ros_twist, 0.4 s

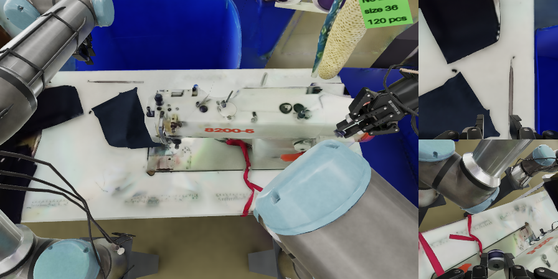R 286 -338 333, -18 64 -74, 40 74 54, 22. L 639 384 193, -1 0 -100, 100 1 -1, 34. Camera 9 -4 851, 43 -2 -90, -1 -100 2

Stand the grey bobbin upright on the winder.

right_twist: {linear: {x: 0.061, y: 0.061, z: 0.070}, angular: {x: -0.06, y: -0.26, z: 0.26}}
right_gripper: {position: 0.000}
left_twist: {linear: {x: 0.000, y: 0.000, z: 0.000}, angular: {x: 0.00, y: 0.00, z: 0.00}}
left_gripper: {position: 0.034}
